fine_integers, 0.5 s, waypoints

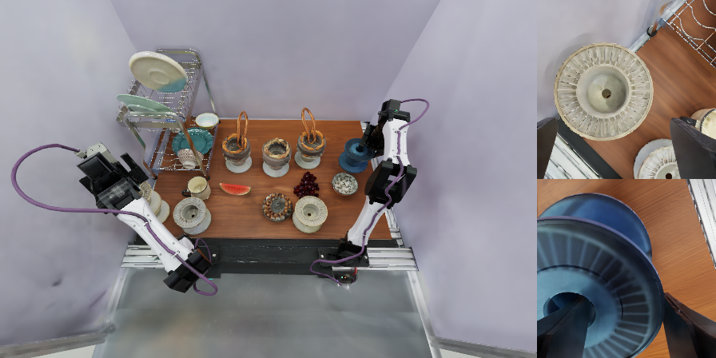R 412 -434 186, 30 -16 -94, -45 -89 1, 54. L 170 478 321, 58 58 -58, 70 -71 0, 86. Camera -182 5 961, 50 0 -86, 1 -100 1
41246,-43363,18614,29344,-6909,5076,5447,16986,47765,32123,-23252,-9552,-12041,8560

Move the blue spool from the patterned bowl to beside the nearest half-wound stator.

48469,-42748,14470,29293,-6746,5675,1352,16975,47740,32105,-23257,-9559,-12040,8560
